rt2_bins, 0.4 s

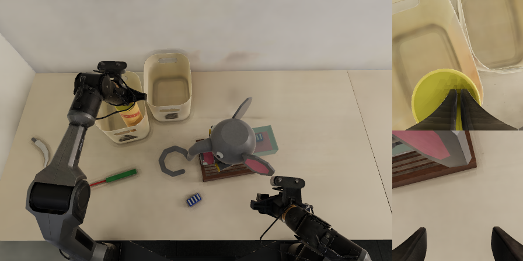R 156 -200 145, 47 14 -87, -3 -98 -17, 57. L 452 237 236, 41 -5 -91, -9 -100 1, 3. Camera 21 8 915, 42 1 -91, 0 -100 -1

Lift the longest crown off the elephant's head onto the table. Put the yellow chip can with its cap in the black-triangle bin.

0 128 128 128 128 128 128 104 127 128 115 128 131 128 249
